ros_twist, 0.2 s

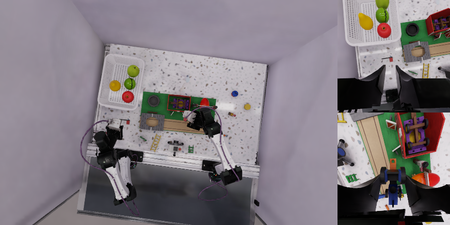R 296 -97 131, 12 55 -83, 98 -20 1, 56. L 206 337 237, 76 -10 -65, -13 -99 0, 27. Camera 274 52 1429, 4 1 -100, 13 -99 -1

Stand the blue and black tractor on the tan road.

right_twist: {linear: {x: -0.110, y: -0.020, z: -0.101}, angular: {x: 0.09, y: 0.03, z: 0.31}}
right_gripper: {position: 0.045}
left_twist: {linear: {x: 0.000, y: 0.000, z: 0.000}, angular: {x: 0.00, y: 0.00, z: 0.00}}
left_gripper: {position: 0.027}
